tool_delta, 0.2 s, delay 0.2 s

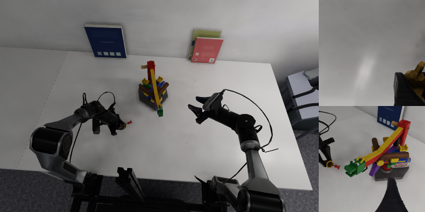R 162 671 413, -68 37 64, 67 -4 74, 46. L -178 888 406, 40 91 7, -20 1 98, 23. Camera 948, 2 86 51, 100 -2 0

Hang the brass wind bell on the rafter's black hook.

R500500500500500500501 L495500491500499501477
